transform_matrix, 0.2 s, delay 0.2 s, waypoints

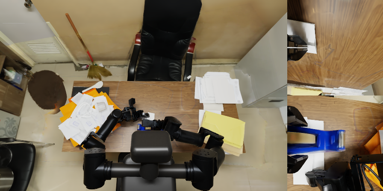R 263 -23 95, 3 41 -91, 100 -7 1, 63. L 374 -10 34, 13 -72 -68, 12 -67 73, 2. Camera 40 23 1342, 36 0 -93, 1 -100 0
right matrix: 0.058 0.998 0.034 0.263 0.907 -0.067 0.415 -0.023 0.416 0.007 -0.909 0.095; gripper: 0.063
left matrix: 0.984 0.122 0.130 0.374 0.179 -0.674 -0.717 -0.010 0.000 0.729 -0.685 0.034; gripper: 0.002

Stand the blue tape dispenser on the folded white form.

right matrix: 0.059 0.998 0.030 0.259 0.908 -0.066 0.414 -0.017 0.415 0.003 -0.910 0.081; gripper: 0.023
left matrix: 0.984 0.123 0.131 0.374 0.179 -0.674 -0.716 -0.010 0.000 0.728 -0.685 0.034; gripper: 0.003
